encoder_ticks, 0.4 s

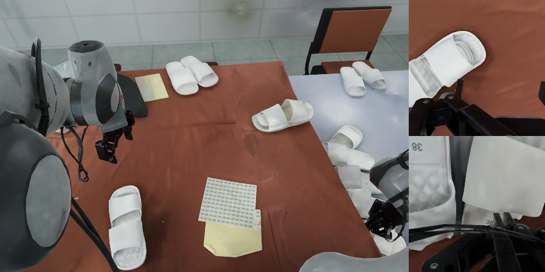R joints -61 31 12 -137 15 159 -137, 319 -542 -56, 7 23 -97, -95 30 0, 7. L joints 2 0 -4 -133 0 133 113, 504 215 194, 0 0 -100, 91 -41 0, 87. Camera -40 21 860, 66 -5 -75, -8 -100 0
1357,2404,2185,491,2220,3862,494,7,2076,2046,2003,531,2050,3559,3337,87

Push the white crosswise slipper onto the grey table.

1322,2430,2158,561,2193,3810,464,8,2076,2046,2003,531,2050,3559,3337,88
